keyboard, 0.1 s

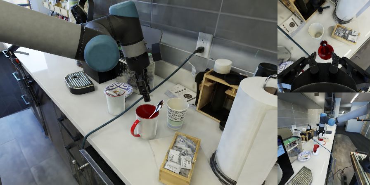R 34 360 565, 27 96 -2, -5 0 -100, 56. Camera 545, 1 53 84, 100 -1 0

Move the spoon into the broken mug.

-
